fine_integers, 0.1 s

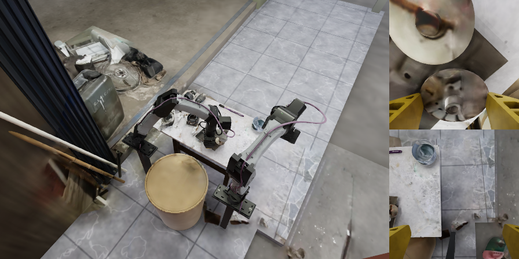R 274 -354 320, 47 0 -88, -1 -100 -1, 94. L 224 -30 40, -2 2 -100, -87 -50 1, 61. Camera -443 -361 1172, 50 32 -81, 54 -84 0
27399,-35422,32005,-30465,154,-7535,9440,22406,-3009,3976,-27145,15710,497,6107

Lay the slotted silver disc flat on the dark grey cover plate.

27401,-35419,32006,-30462,154,-7538,9440,22505,-3173,3669,-27128,15713,504,5004
